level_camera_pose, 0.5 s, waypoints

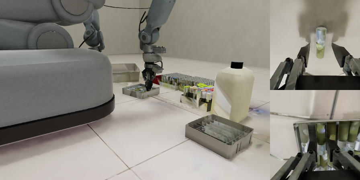R 78 284 995, -1 100 0, -68 -1 -73, 19. L -191 293 1072, 17 98 -2, 16 0 99, 49. Camera 310, 0 28 96, 100 0 0
R519571499499600500432499427019 L452573518517598498516500599049

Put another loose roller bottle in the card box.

R519572498500600500431500428032 L452573518517598497517500598050
